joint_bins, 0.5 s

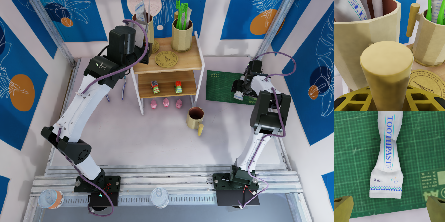R joints -13 115 84 -34 2 4, 463 -424 73, 40 -12 -91, -30 -95 0, 76. L joints -34 96 119 -44 -13 -5, 416 71 449, 87 -32 -37, -34 -94 -1, 19. Camera -164 -7 960, 50 0 -87, -2 -100 -1

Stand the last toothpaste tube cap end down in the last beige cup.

128 128 128 128 128 128 208 134 123 96 154 133 129 0
